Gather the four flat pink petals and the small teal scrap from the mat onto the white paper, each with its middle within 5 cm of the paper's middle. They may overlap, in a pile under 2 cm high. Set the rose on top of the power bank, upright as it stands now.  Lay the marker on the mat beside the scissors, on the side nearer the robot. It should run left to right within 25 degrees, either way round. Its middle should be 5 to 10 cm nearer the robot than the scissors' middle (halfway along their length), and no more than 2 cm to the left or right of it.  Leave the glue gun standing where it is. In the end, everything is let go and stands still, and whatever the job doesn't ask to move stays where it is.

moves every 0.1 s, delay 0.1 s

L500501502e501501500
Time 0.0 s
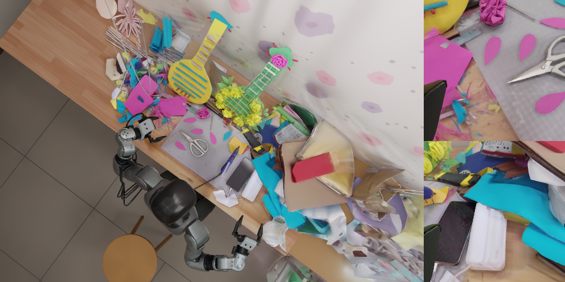C585 R545800197538526589591506459082e484800154 L449804295575559528539495408082e406801251

L501504506500497499500e503504500
L502508512500493497500e507508501
L503513519499488496500e511512501
L504518523498485496500e516515502
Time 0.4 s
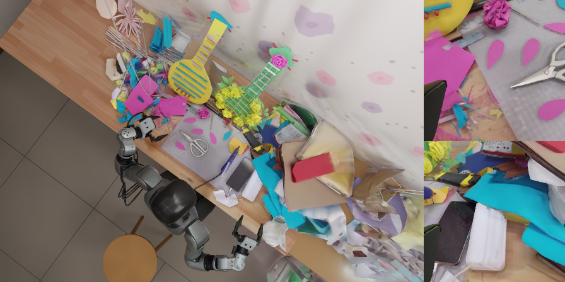C585 R545800197538526589591506459082e484800154 L450806298576556533544493411082e408804251

L506524526497483497500e520517503
L509529527496482498500e524518503
L514533526495483499500e527518504
L519536524494484500500e531518504
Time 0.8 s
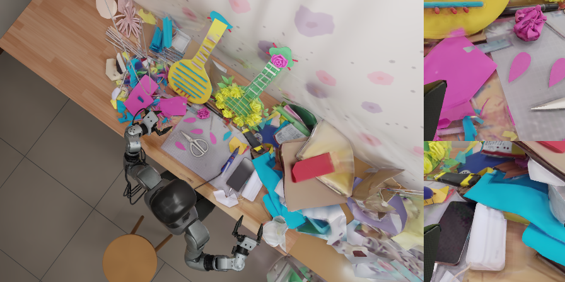C585 R545800197538526589591506459082e484800154 L453815307570554546562486423082e417810252

L525537520494485502500e534517504
L530536516494486504500e537514504
L536533512495489506500e538512504
L540528508497491507500e539508504
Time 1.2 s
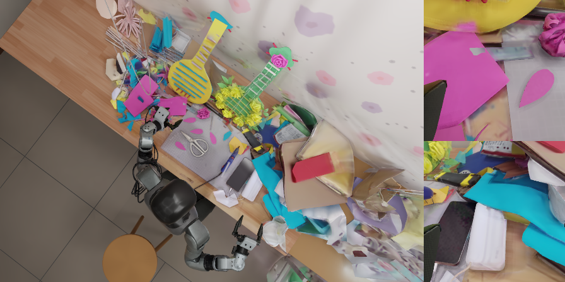C585 R545800197538526589591506459082e484800154 L463828314560559554575482437082e429815254

L542521504498494508500e539505503
L544514501500496509500e538502503
L542507499502498510500e536500503
L540501497504499509500e532498501
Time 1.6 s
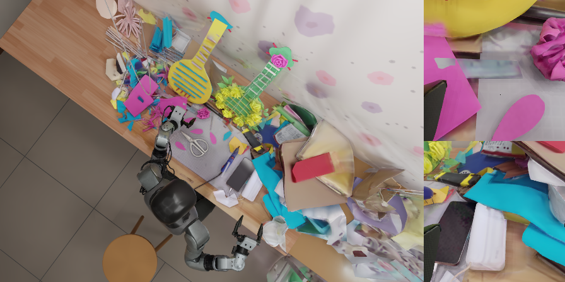C585 R545800197538526589591506459082e484800154 L478834315550566557581488443082e443817255

L536496497505500508500e528497501
L531492497505500507500e523496501
L524491497505501505500e518496501
L517492497504501503500e512497500
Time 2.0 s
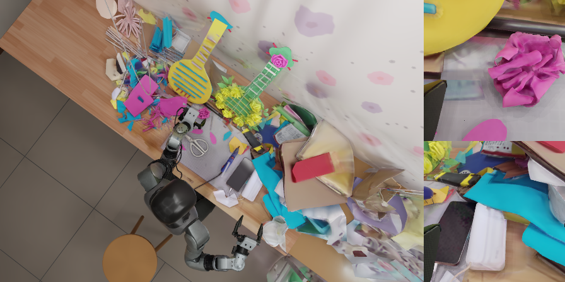C585 R545800197538526589591506459082e484800154 L488834314543568560582498443082e451816255

L510494498503501501500e506499500
L508494499
L508494499502502499500
L508494499501502498500
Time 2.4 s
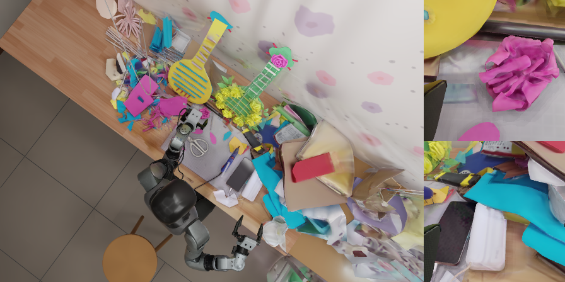C585 R545800197538526589591506459082e484800154 L488834314540568561583501444082e452816255

L508494499501503498500
L508493499501502498500
L506495499
L504496500
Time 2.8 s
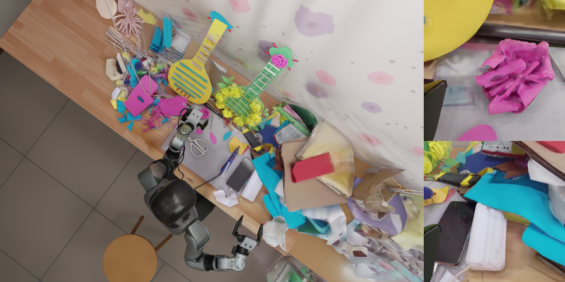C585 R545800197538526589591506459082e484800154 L490833314542567561582500443082e453816255

L502498500
hold
hold
hold
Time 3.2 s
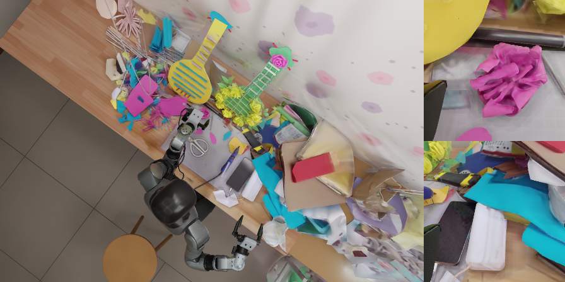C585 R545800197538526589591506459082e484800154 L490832314543567561582500443082e453815255

hold
L502503503
L504505506
L506507508
L505507507
L504506507
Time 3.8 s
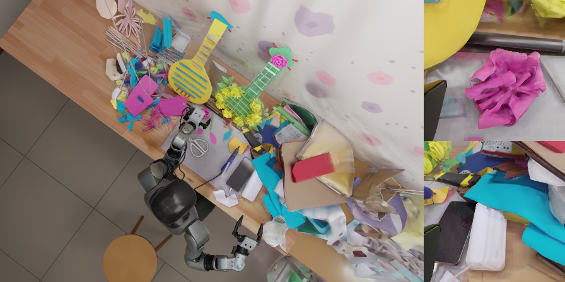C585 R545800197538526589591506459082e484800154 L492834316543567561582500442082e454815256

L504506506
L504505506
L503504505
L502504503
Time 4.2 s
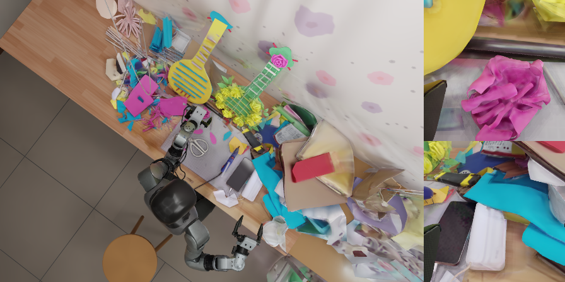C585 R545800197538526589591506459082e484800154 L493836318543567561582500442082e455815256

L500505502
L500505501
L500506500
L499507500
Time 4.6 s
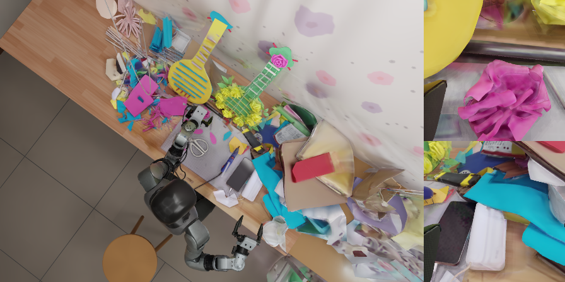C585 R545800197538526589591506459082e484800154 L494837318543566561582500442082e455815256

L498507501
L498507501
L499506500
L499506500
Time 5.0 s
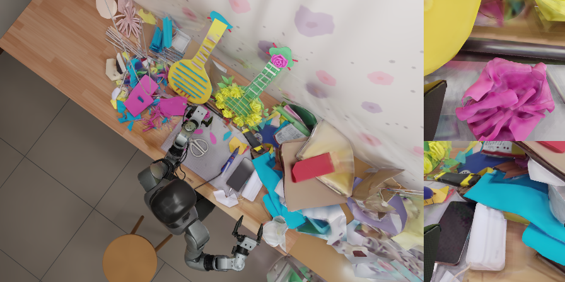C585 R545800197538526589591506459082e484800154 L494838318543566561582500442082e455815255

L499506500
L498507500
L498507500
L499507500
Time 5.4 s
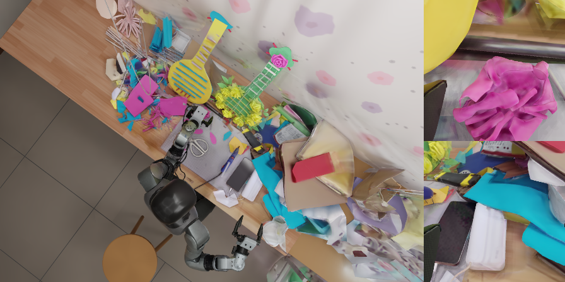C585 R545800197538526589591506459082e484800154 L494839318543567561582500442082e454815255

L499506500
L499505500
L498504500
L498503500
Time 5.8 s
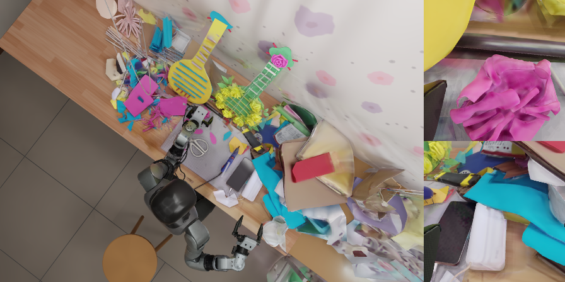C585 R545800197538526589591506459082e484800154 L494840319543566561582500442082e454815255

L498502499
L498502499
L498502500
hold
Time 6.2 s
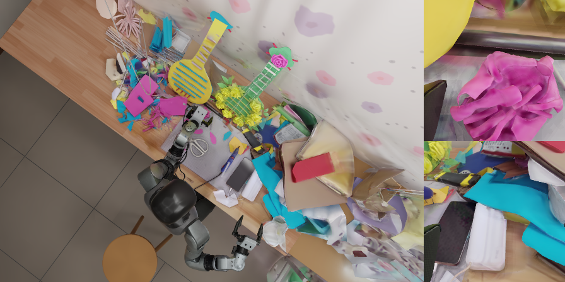C585 R545800197538526589591506459082e484800154 L494841318543567561582500442082e454815255

hold
hold
hold
L500500500500500500494
L500500500500500500494
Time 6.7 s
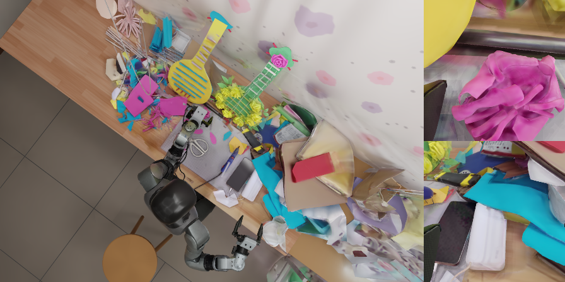C585 R545800197538526589591506459082e484800154 L494841318543567561582500443080e454815255

L500500500501500500487
L500500500501500500487
L500500500500500500487
L501500500500500500487
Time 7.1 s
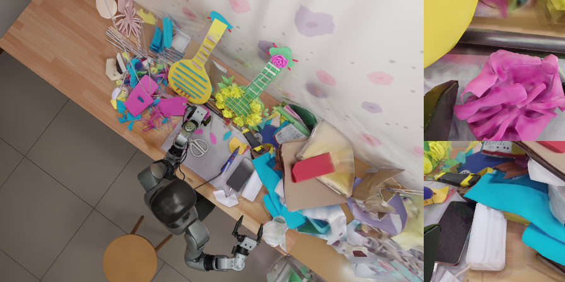C585 R545800197538526589591506459082e484800154 L494841319543566561582500443062e454816254

L501501500500500500487
L501500500500500500487
L500494499500500500487
L500488498500500500487
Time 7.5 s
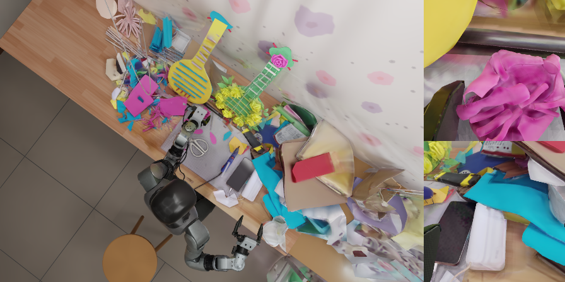C585 R545800197538526589591506459082e484800154 L494841318543567561582500443058e454815255

L500483497500500500494
L500482497501501500494
L499488499501501500494
L499494500501500500504
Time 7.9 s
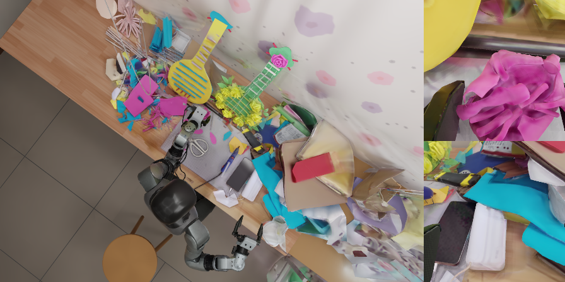C585 R545800197538526589591506459082e484800154 L493836317543567561582500443058e455815255

L500497500
L501497501
L501498501
hold
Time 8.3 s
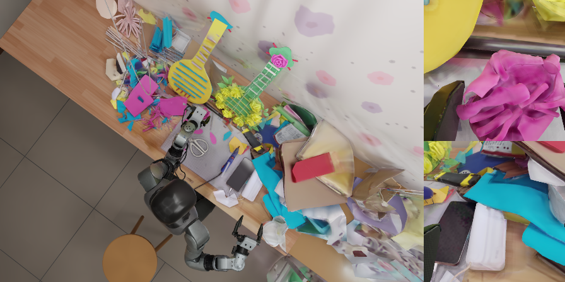C585 R545800197538526589591506459082e484800154 L494836317543567561582499443058e455815256

hold
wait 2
L510495497501504499500e502499503
L535482489503515495500e506496508
L565466474505529491500e511491514
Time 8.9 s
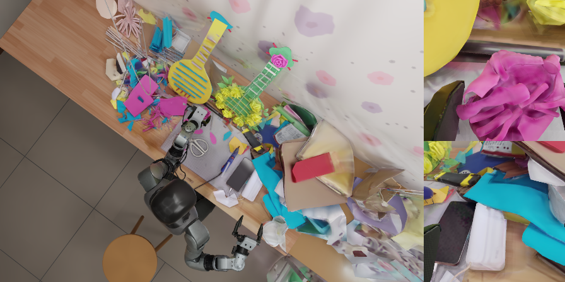C585 R545800197538526589591506459082e484800154 L497833317547565560579500439058e456814257

L586454454506542490500e515486520
L589452434507549492500e517483521
L577460421507551496500e517481520
L556472419507547500500e514482517
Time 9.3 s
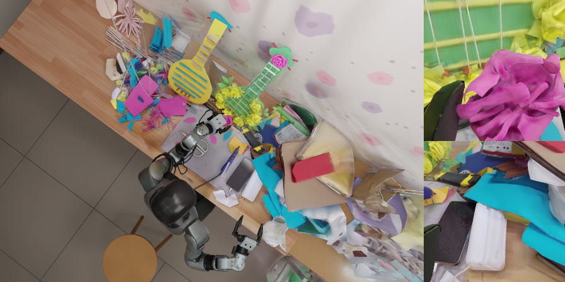C585 R545800197538526589591506459082e484800154 L528815299580552531536501407058e461809264

L536484430506539503500e511484514
L519493452504525503500e507489509
L507499476501512502500e504495504
L502500492499504501500
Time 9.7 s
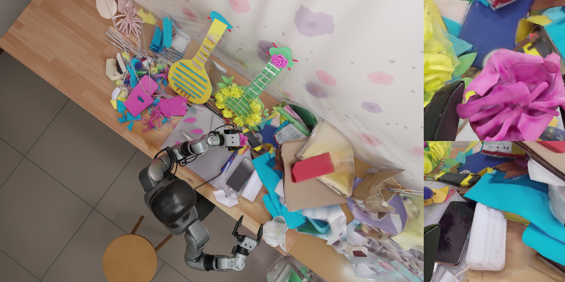C585 R545800197538526589591506459082e484800154 L537811280584554504500508400058e464805268

hold
L500498502
L499498502
L500498502
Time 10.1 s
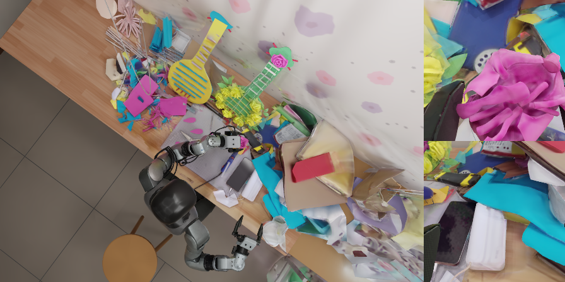C585 R545800197538526589591506459082e484800154 L537811279584554503499507400058e465804268

L500498502
L500498501
hold
hold
